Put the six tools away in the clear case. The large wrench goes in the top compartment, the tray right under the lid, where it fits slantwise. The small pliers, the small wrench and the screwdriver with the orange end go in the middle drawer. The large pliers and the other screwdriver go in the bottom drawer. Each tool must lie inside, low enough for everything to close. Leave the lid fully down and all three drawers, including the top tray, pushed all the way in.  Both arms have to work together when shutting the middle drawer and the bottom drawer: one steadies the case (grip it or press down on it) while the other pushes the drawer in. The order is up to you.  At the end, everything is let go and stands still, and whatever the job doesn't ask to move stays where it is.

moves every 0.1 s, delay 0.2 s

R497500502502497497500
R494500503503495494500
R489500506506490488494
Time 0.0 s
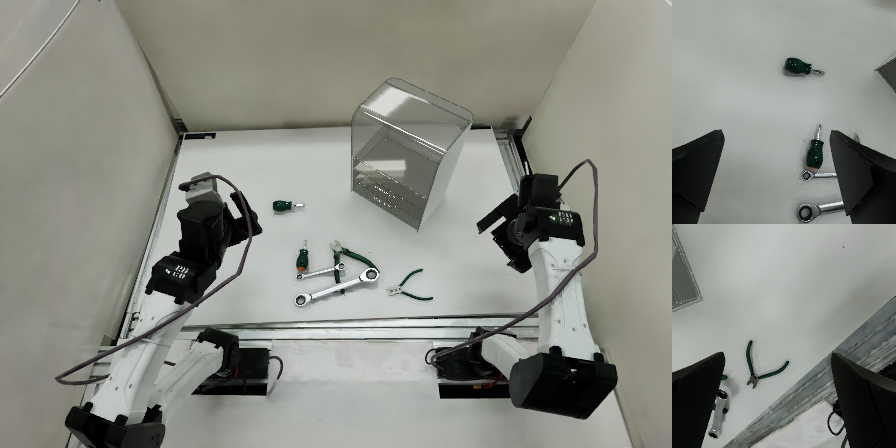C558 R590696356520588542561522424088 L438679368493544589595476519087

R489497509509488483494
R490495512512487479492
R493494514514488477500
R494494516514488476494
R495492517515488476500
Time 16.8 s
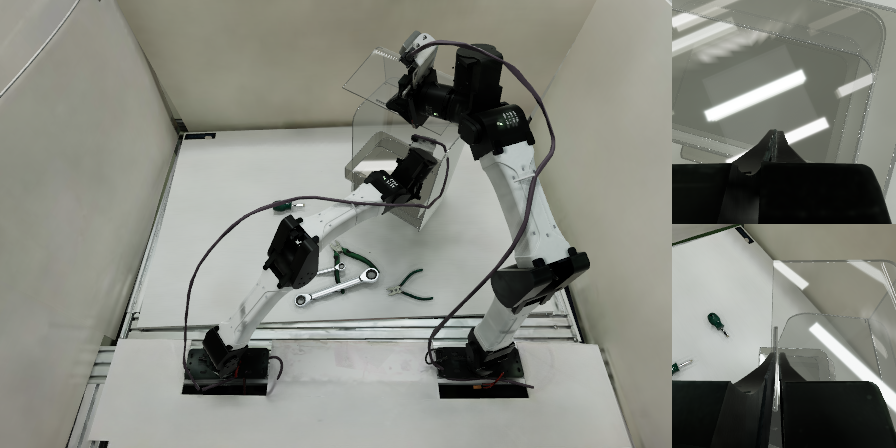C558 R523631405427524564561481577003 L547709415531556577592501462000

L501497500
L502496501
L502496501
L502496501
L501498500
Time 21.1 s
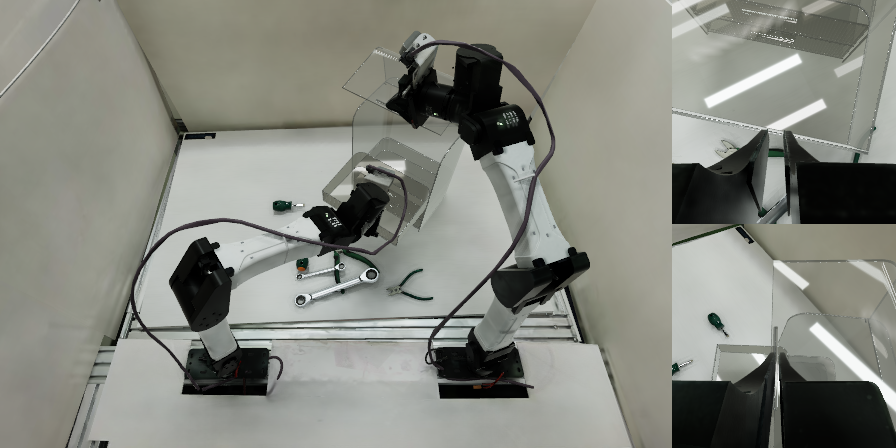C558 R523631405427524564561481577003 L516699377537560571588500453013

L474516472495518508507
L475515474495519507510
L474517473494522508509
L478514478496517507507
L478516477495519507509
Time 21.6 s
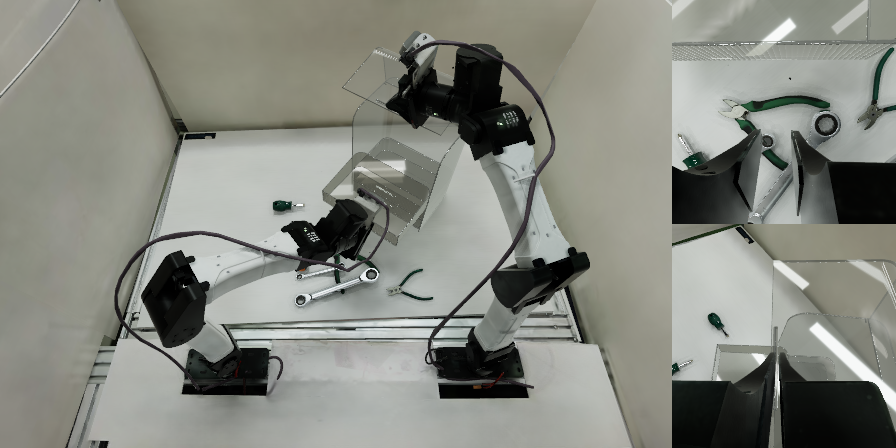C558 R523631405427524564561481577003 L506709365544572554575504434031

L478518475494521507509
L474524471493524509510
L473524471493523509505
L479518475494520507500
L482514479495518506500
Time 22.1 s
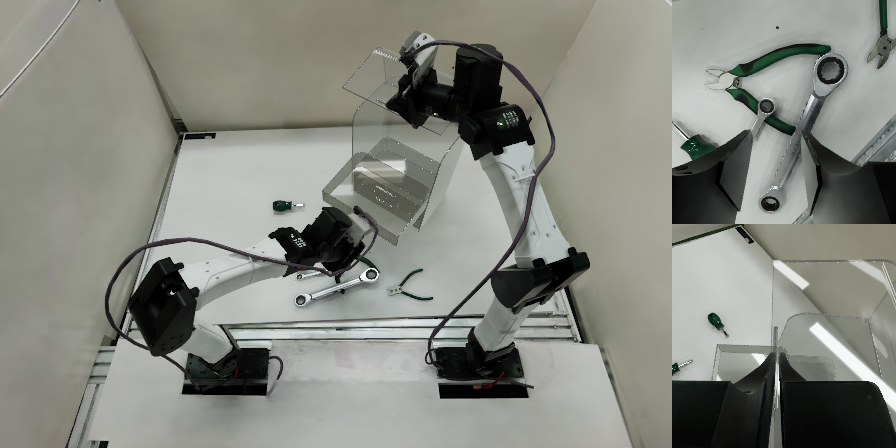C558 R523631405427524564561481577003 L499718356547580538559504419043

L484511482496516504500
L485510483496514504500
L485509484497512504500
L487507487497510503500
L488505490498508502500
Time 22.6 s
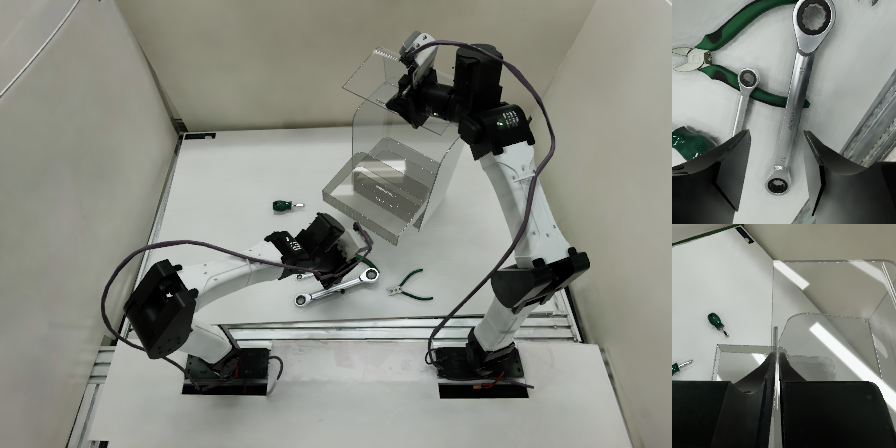C558 R523631405427524564561481577003 L495722351547584527546502411043

L488505490498507502500
L489505490498507502500
L488506489498507502500
L488505489497507502500
L489504491498506501500
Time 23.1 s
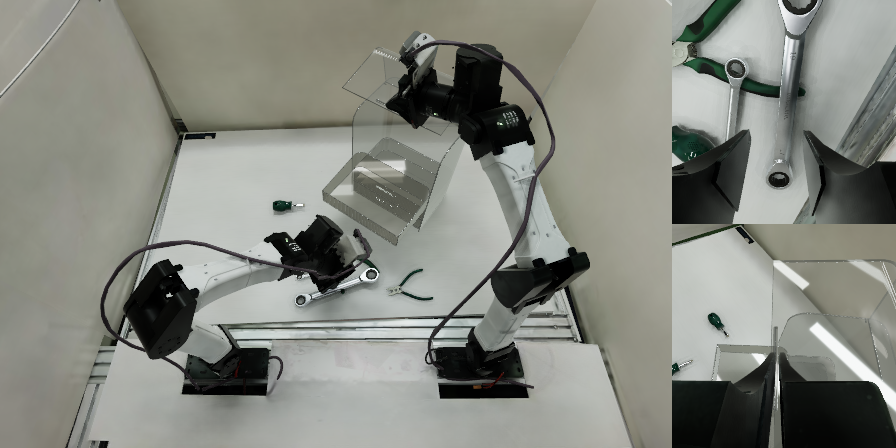C558 R523631405427524564561481577003 L493724349546586522540502408043

L491501493498504500500
L492501494499503500500
L493500495
L493500495
L493499495
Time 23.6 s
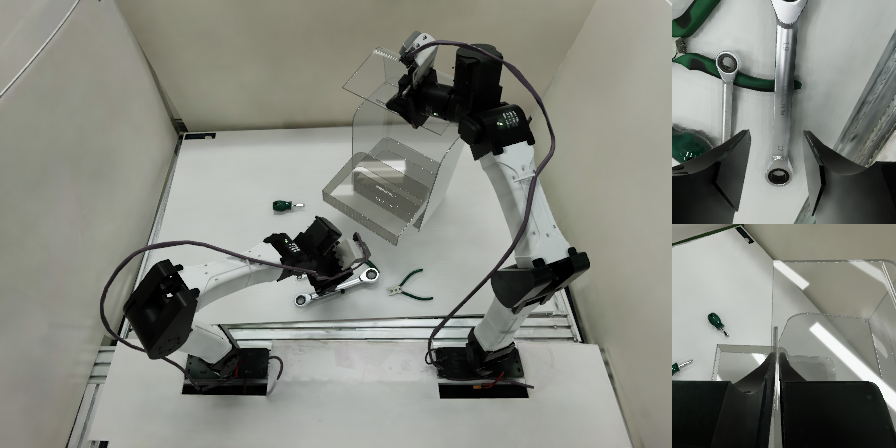C558 R523631405427524564561481577003 L493725348546587520538501407043

L494499496
L496500497
L498501498
L499502499
hold
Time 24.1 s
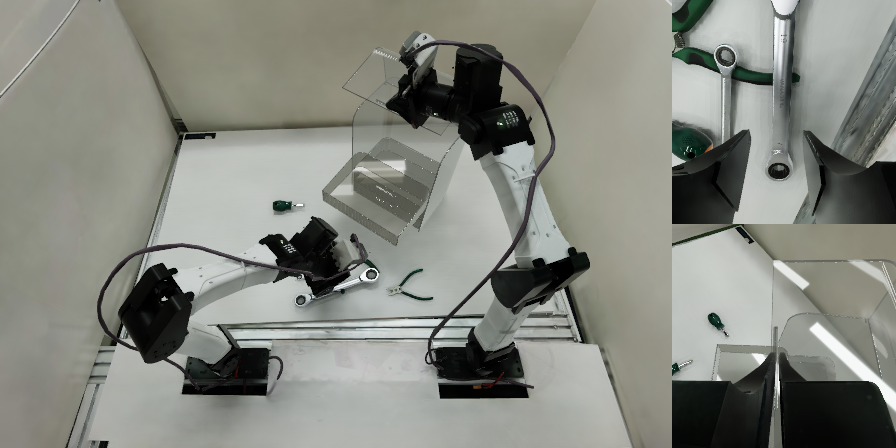C558 R523631405427524564561481577003 L491725347547587518536501407043

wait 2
L502509501500501500500
L504517501
L506525502500503500500
L509529504501503500500
L511526505502503499500
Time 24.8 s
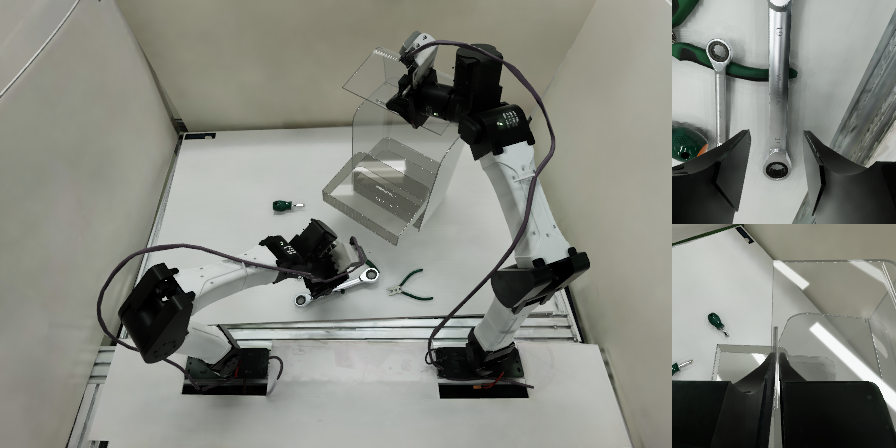C558 R523631405427524564561481577003 L490729346545588516535500406043

L511522505502502498500
L510516506503502497500
L510514506503501497500
L509512505502501497500
L509511504502501497500
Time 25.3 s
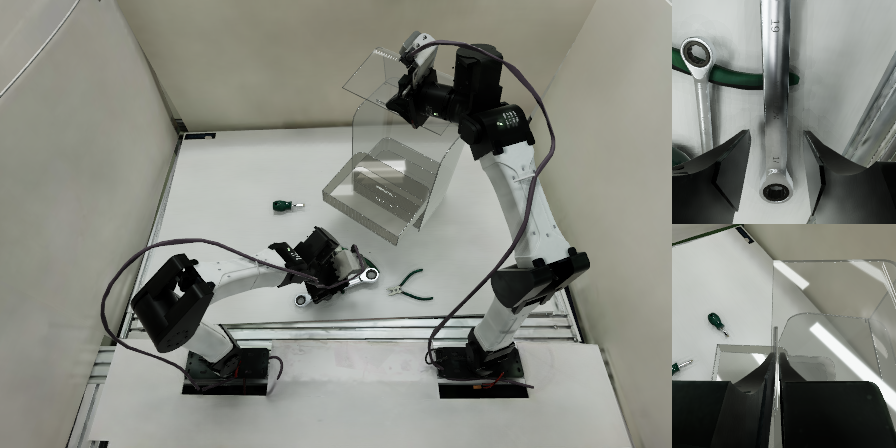C558 R523631405427524564561481577003 L490736346545588516534500406043

L508510503
L507510503
L507508503
L507507503
L507505502501501499460
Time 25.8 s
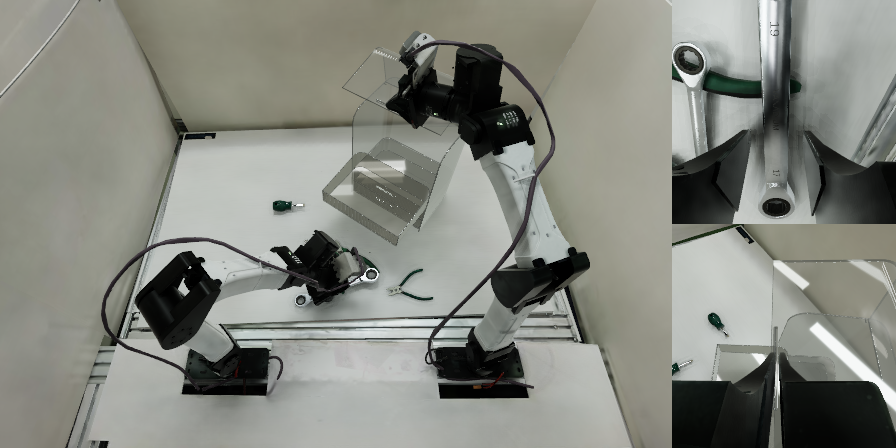C558 R523631405427524564561481577003 L491740346546587516533500406043

L506504502501501499460
L506504501501501499468
L505504502501501500483
L505504502501501500483
L504503503501500500483
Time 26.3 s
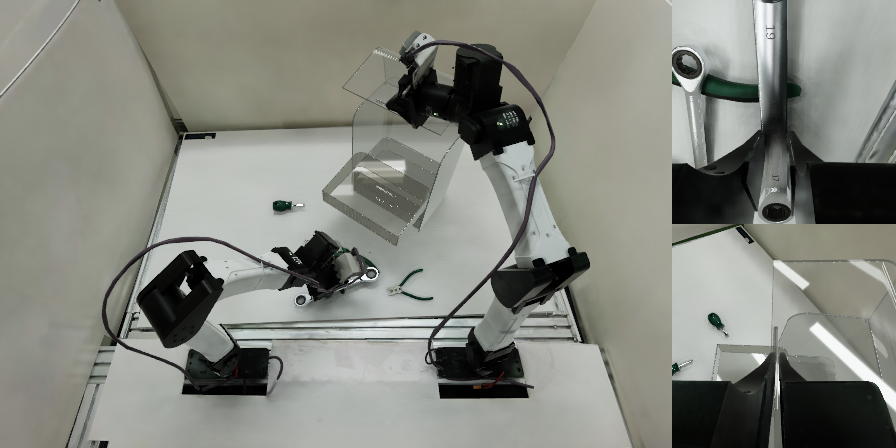C558 R523631405427524564561481577003 L491740346546587516533500406017

L504494503
L504485503
L504472503
L504459503
L506440505503500498490
L507424506504500496490
L505417504504500496490
L502417501503500498490
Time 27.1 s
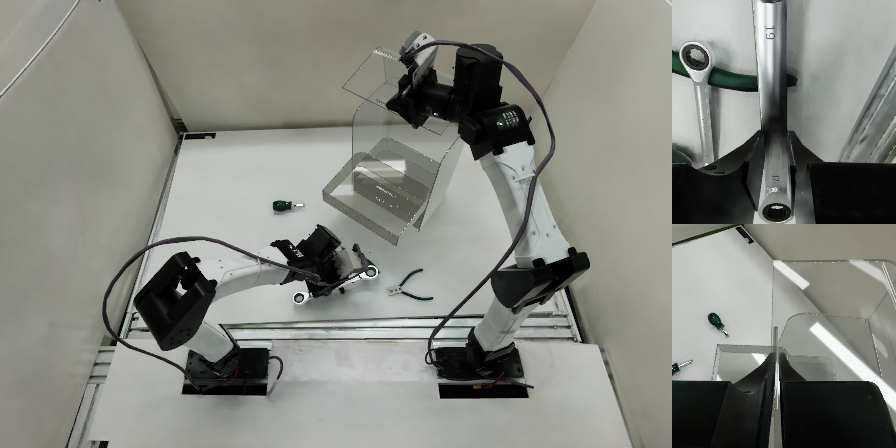C558 R523631405427524564561481577003 L492730347545588514533499406017

L497424497
L494430495
L492443494
L492453494
L493470494
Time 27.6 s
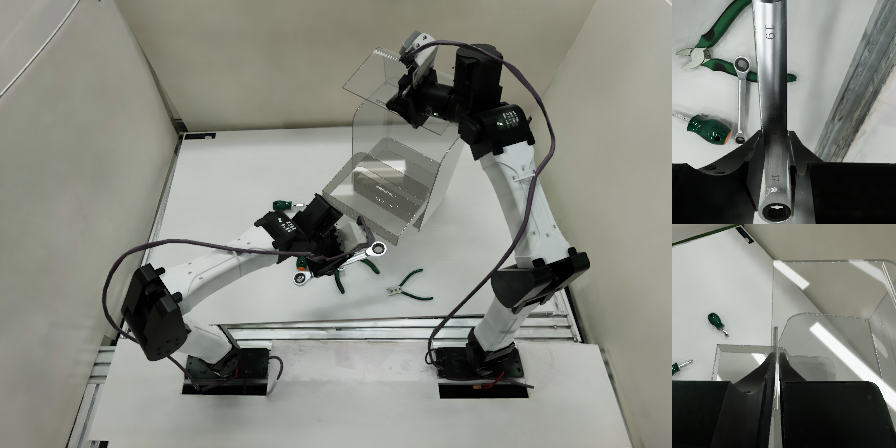C558 R523631405427524564561481577003 L494702348547587516533500406017

L494480495
L497485497
L500485500503500498490
L502484502504500497490
L502483503504500496490
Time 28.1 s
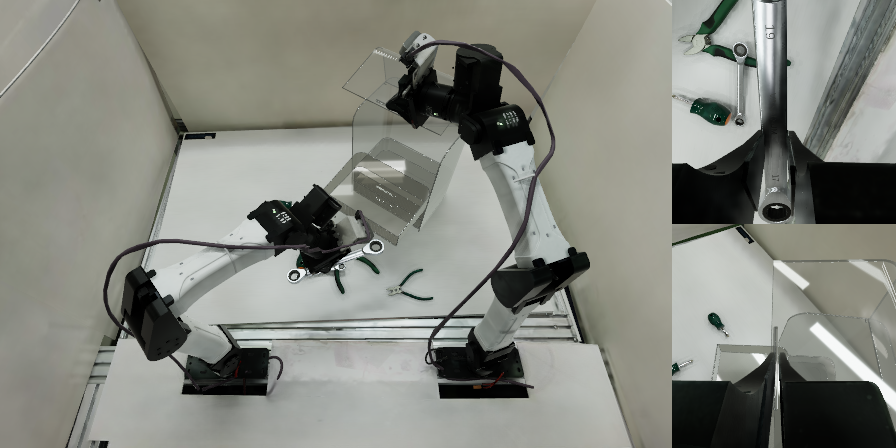C558 R523631405427524564561481577003 L492700346544589514533498406017

L502484503504500496490
L502486502504500497490
L501491501502500498490
L500496501
hold
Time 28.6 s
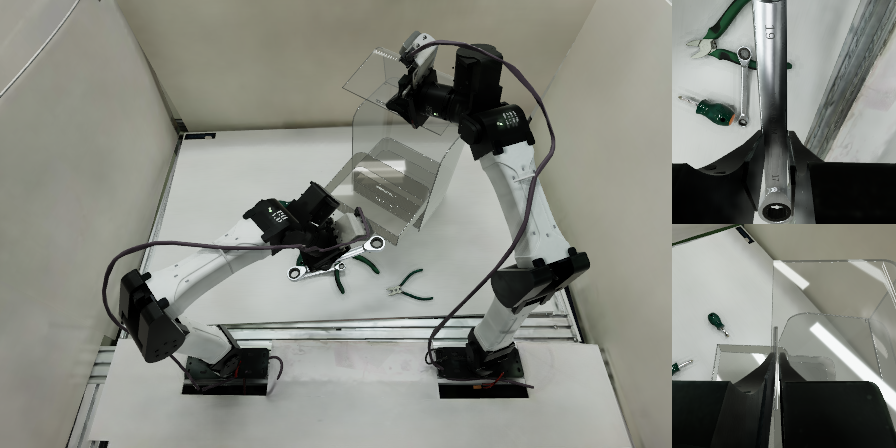C558 R523631405427524564561481577003 L492696347547587517533500406017

L500502500
L500503500
L500502500
L500502501
L500502500
L500502500
L500502500
L500502500
hold
L504494508501502501490
L508487516503504501490
L515474531506507501490
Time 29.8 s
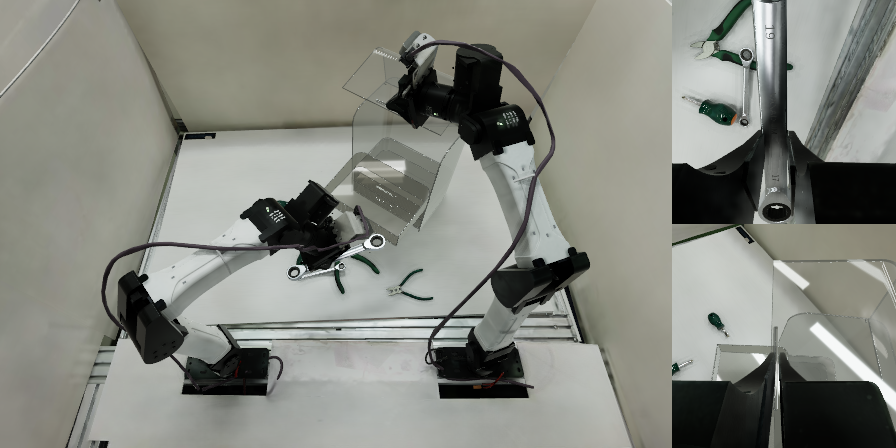C558 R523631405427524564561481577003 L493695347547587516532501405017

L519466542508509502490
L518468545508510503490
L516475542507510504490
L511483535505511505490
L510491534504511506490
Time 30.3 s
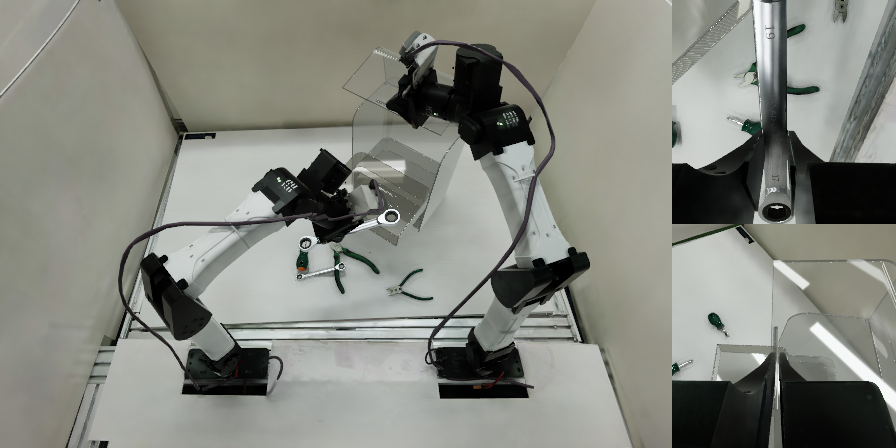C558 R523631405427524564561481577003 L502682364549584522523511403017

L512494536505511505490
L514497537505511504490
L515504537505511504490
L515509538506512504490
L515513537505512504490
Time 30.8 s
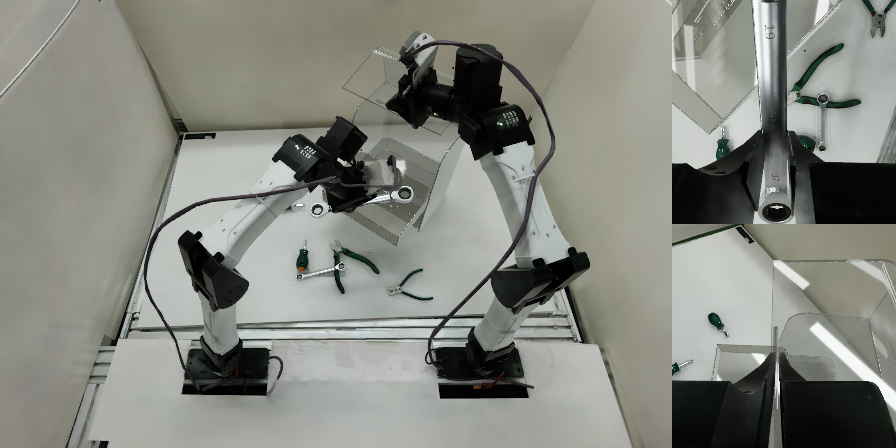C558 R523631405427524564561481577003 L509679379548585524511521403017

L515518536505511503490
L516521536505511502490
L515524534505511502490
L516526534505510501490
L517529532505510501490
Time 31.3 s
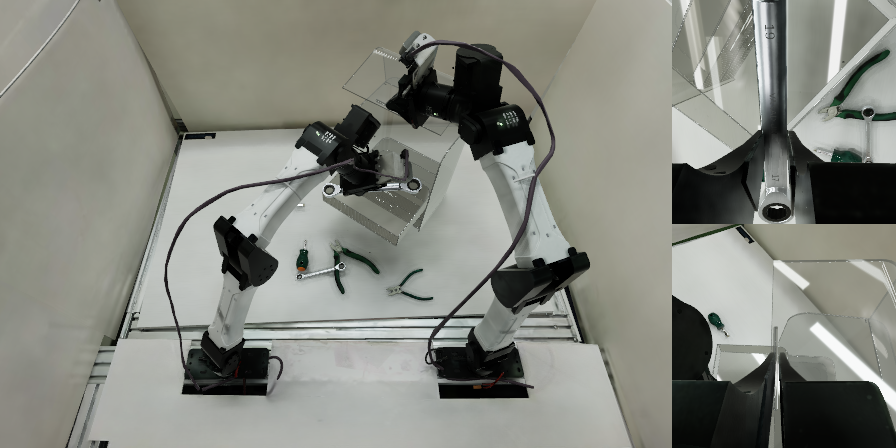C558 R523631405427524564561481577003 L514686392546586524499527404017

L515528527504508500490
L513531522502507500490
L511534518500505500490
L508525513500503499490
L506529509498502499490
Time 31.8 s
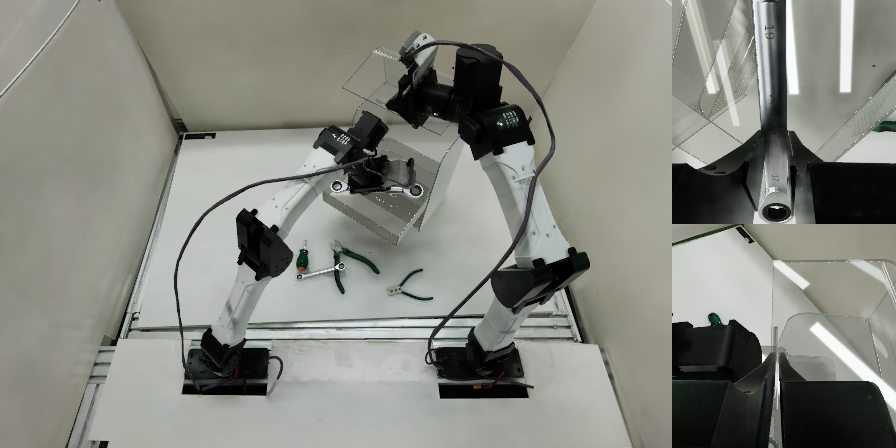C558 R523631405427524564561481577003 L518698400543587522490529405017

L504532506496501500490
L504530505497501500490
L504526505497501499490
L504518504
L504511504
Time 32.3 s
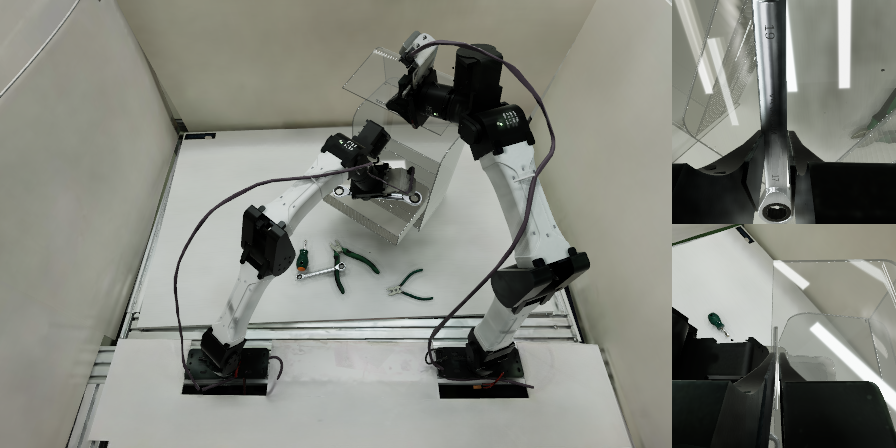C558 R523631405427524564561481577003 L518708401541589519488526404017

L503507504499501498514
L503507503498501498513
L502507502498501498512
L501507502
L500509500
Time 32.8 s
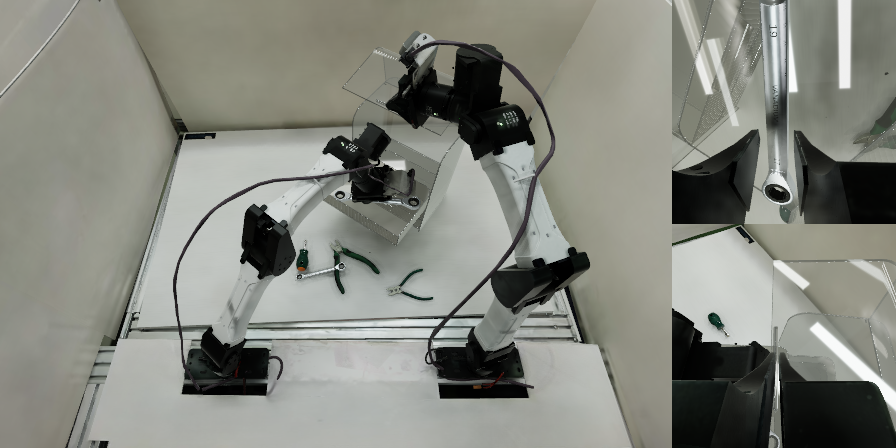C558 R523631405427524564561481577003 L519708402542589520488527405029

L498510499497500501500
L499510498497500501500
L499498497499500500500
L499486497501500499500
L498467497504500497500
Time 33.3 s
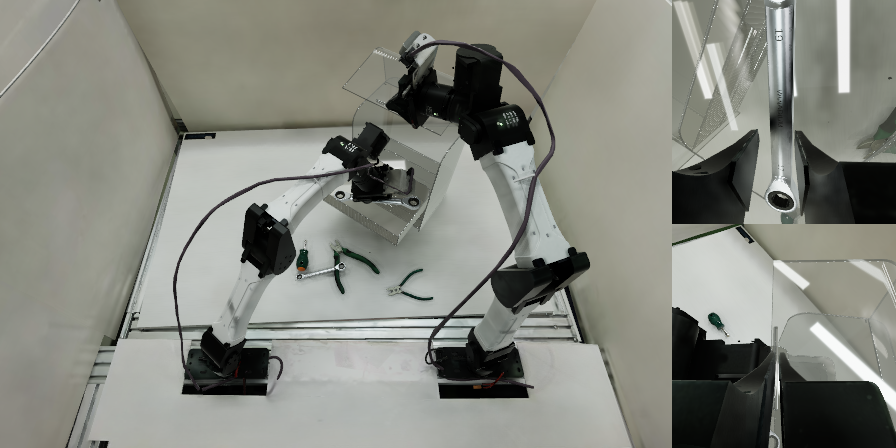C558 R523631405427524564561481577003 L520710402543588518488526404029

L498451497506500495500
L497445497506500495500
L495447495506499495500
L494465493503499498500
L491488491
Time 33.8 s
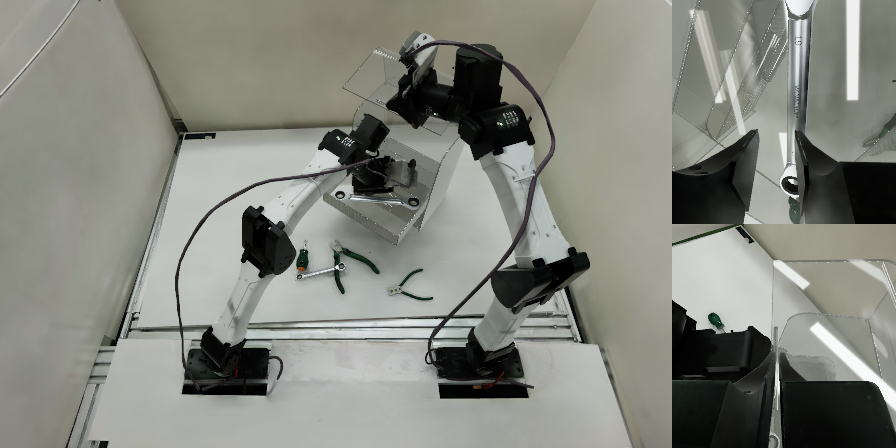C558 R523631405427524564561481577003 L522696404550583525490534407029

L491492491498499502500
L493491494
L494492495
L495491495
L495492496
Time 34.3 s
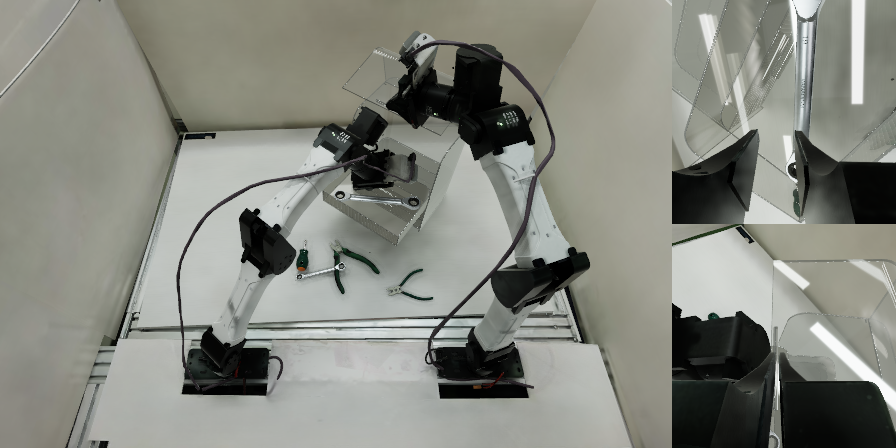C558 R523631405427524564561481577003 L520695403549584524489533406029

L496491497
L497490498
L498490499
L499490500
L499490500
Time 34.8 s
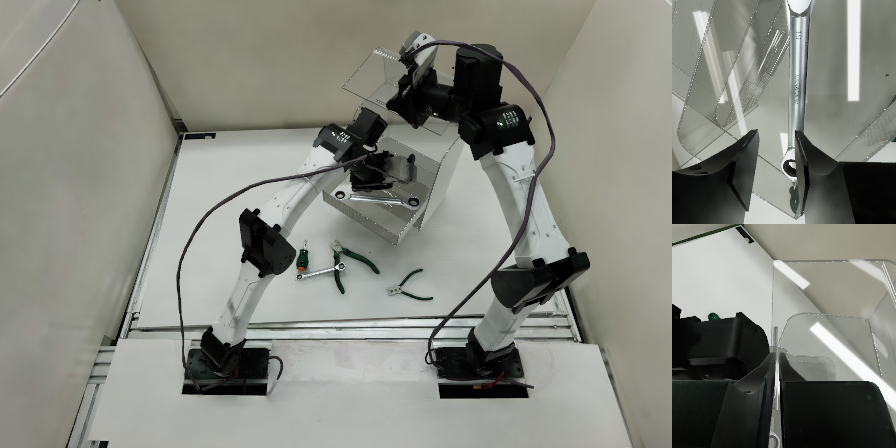C558 R523631405427524564561481577003 L520696402548585523489531406029

L499492500
L499495501
hold
L500506502
L501507502
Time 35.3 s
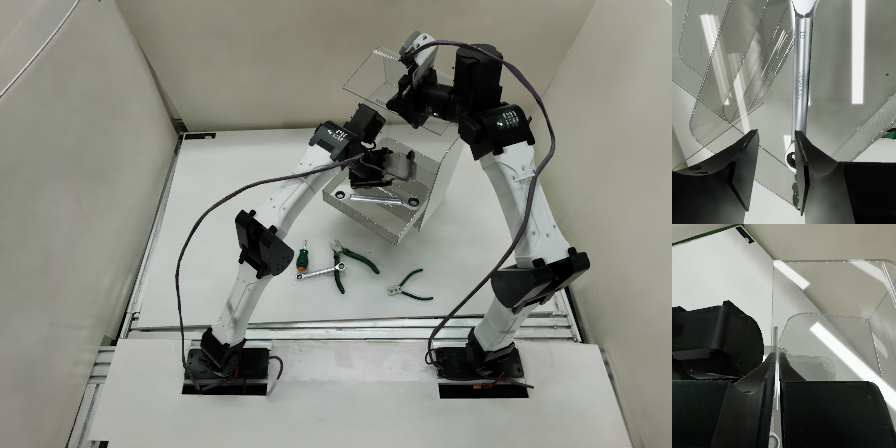C558 R523631405427524564561481577003 L519692401550583525489534407029

L501507502
L501507502
L501507502
L501507501
L501507501
L501507501
L496500492
L490493483499500499500
L481477467500501496494
L476449456504501491494
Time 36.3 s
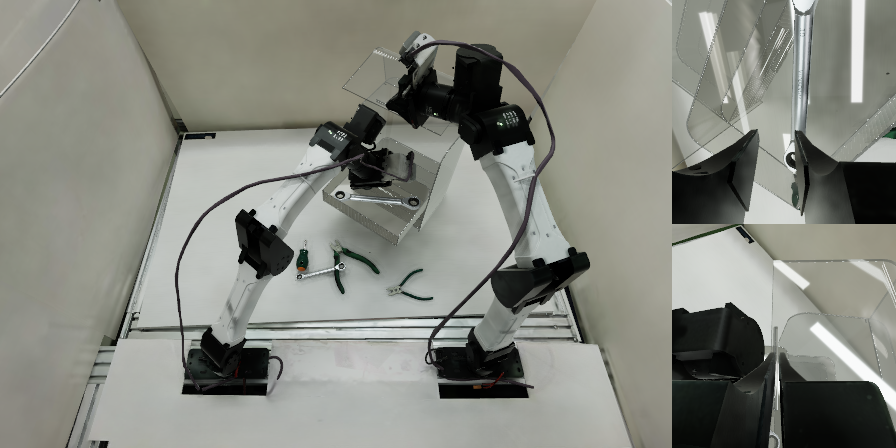C558 R523631405427524564561481577003 L518697400546586521489529405029

L485439468508501488490
L490439471509502486493
L493457472506502488495
L489477464500503492500
L493482471499503494500
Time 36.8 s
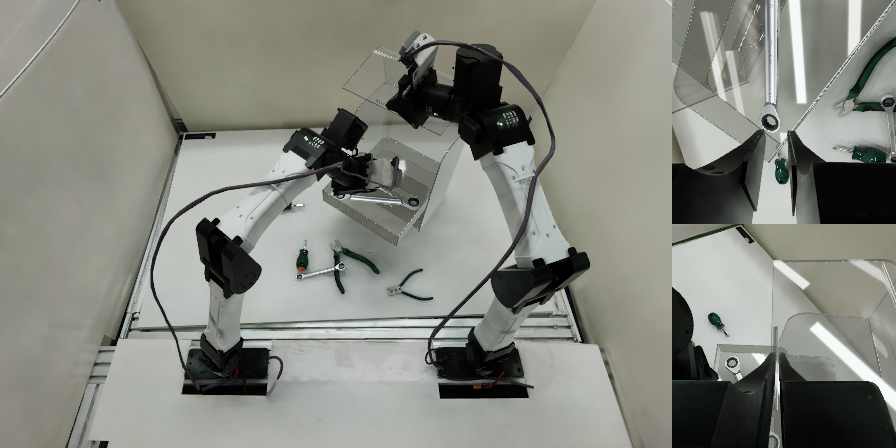C558 R523631405427524564561481577003 L507683387551582525492534406018

L495481467501504489487
L494485461502505486487
L492491456502505485492
L505498473504505484496
L520507492505505483500
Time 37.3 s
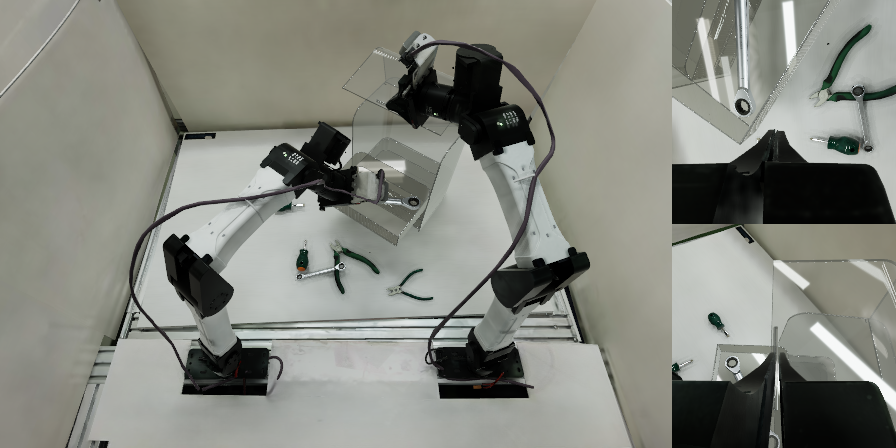C558 R523631405427524564561481577003 L500683375555580523493532405001

L528524505504505484500
L526523506502505488500
L525522507503505489500
L526519509504505488500
L524524507503504490500
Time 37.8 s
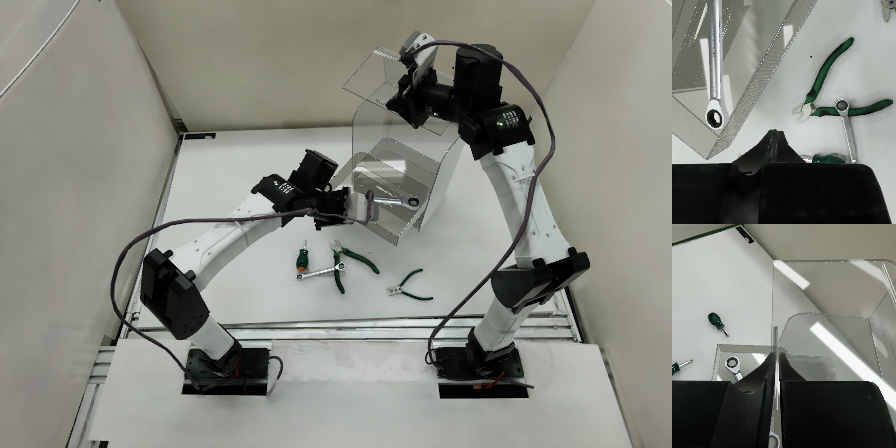C558 R523631405427524564561481577003 L504692374565572524495536407000

L519533504502504492500
L516535503502504493500
L514527501502504494500
L515524503501503495500
L517520507502503495500
